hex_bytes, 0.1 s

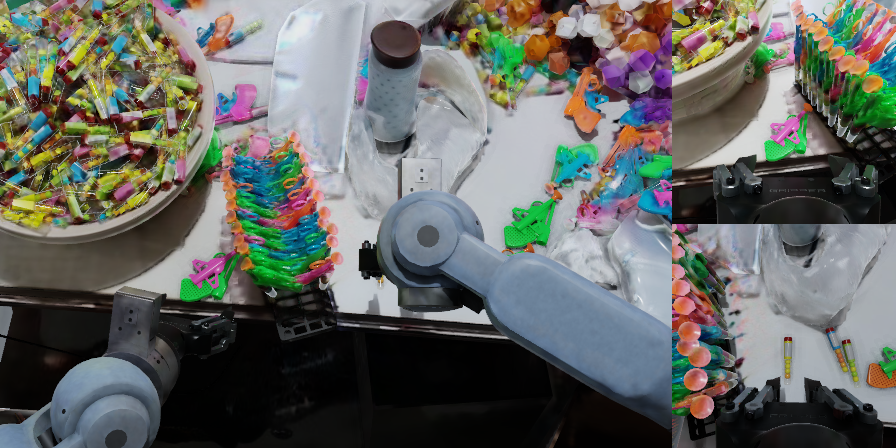R 64 1034 470, -7 94 33, 100 7 0, 26. L -165 1047 432, 14 74 66, 98 -1 -20, 79. Camera 1093, 0 89 46, 100 0 0

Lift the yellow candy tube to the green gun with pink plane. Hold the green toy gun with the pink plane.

800800800800800800C0F7FC8048068008008003E8
